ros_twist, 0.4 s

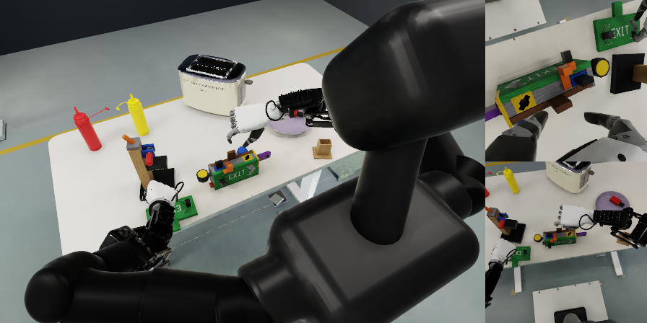R 466 -15 157, 4 43 -90, 32 85 42, 38, tips -21 113 186, -21 171 203, -34 117 152, -55 123 145, -76 129 139. L 430 257 35, 16 13 -98, 84 -54 7, 24, tips 21 133 171, 22 193 183, 30 145 130, 52 150 125, 74 154 119. Camera -105 274 811, 58 -31 -75, -47 -88 0

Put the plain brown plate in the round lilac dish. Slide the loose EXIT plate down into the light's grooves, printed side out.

right_twist: {linear: {x: 0.014, y: 0.020, z: -0.046}, angular: {x: -0.77, y: -0.65, z: 0.25}}
right_gripper: {position: 0.045}
right_thumb: {thumb_x: 0.000, thumb_y: 0.000, thumb_z: 0.000}
right_index: {index_x: 0.000, index_y: 0.000, index_z: 0.000}
right_middle: {middle_x: 0.000, middle_y: 0.000, middle_z: 0.000}
right_ring: {ring_x: 0.000, ring_y: 0.000, ring_z: 0.000}
right_little: {little_x: 0.000, little_y: 0.000, little_z: 0.000}
left_twist: {linear: {x: 0.005, y: 0.004, z: -0.014}, angular: {x: 0.08, y: 0.13, z: 0.06}}
left_gripper: {position: 0.031}
left_thumb: {thumb_x: 0.000, thumb_y: 0.000, thumb_z: 0.000}
left_index: {index_x: 0.000, index_y: 0.000, index_z: 0.000}
left_middle: {middle_x: 0.000, middle_y: 0.000, middle_z: 0.000}
left_ring: {ring_x: 0.000, ring_y: 0.000, ring_z: 0.000}
left_little: {little_x: 0.000, little_y: 0.000, little_z: 0.000}
